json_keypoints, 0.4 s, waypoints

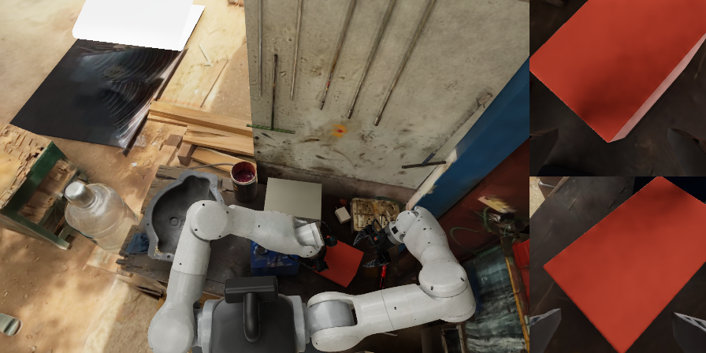R 258 -400 148, -14 52 -84, 96 27 0, 79. L 257 -238 157, 6 -33 -94, -98 -19 0, 79. Camera -99 -34 1329, 52 -1 -86, -4 -100 -1
{"right": {"points": [275.4, -462.1, 249.9, 210.7, -413.4, 148.4, 306.3, -387.1, 148.5]}, "left": {"points": [249.3, -198.4, 269.5, 208.6, -247.5, 156.5, 305.6, -229.1, 156.7]}}

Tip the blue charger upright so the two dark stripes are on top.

{"right": {"points": [277.0, -467.2, 275.7, 211.9, -418.5, 174.3, 307.8, -392.2, 174.2]}, "left": {"points": [248.5, -194.6, 295.2, 207.2, -243.8, 182.3, 305.1, -225.3, 182.3]}}
